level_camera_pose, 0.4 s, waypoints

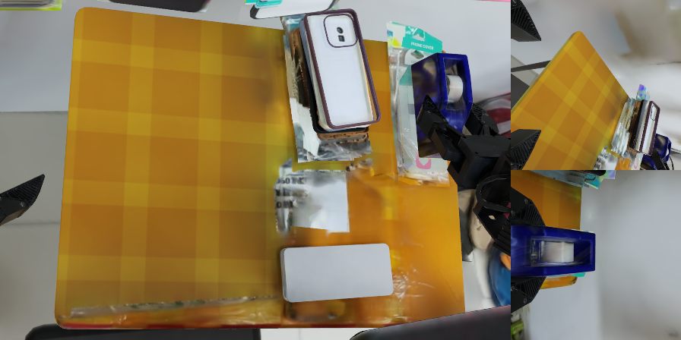R 515 828 296, -3 65 76, 100 0 4, 50. L -64 764 186, 62 62 48, 62 0 -79, 98. Camera 903, 26 94 21, 96 -27 0
R629707324497565576600500504050 L484691297562562548562500421098

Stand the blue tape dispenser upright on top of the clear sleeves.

R629709327497565576600500503036
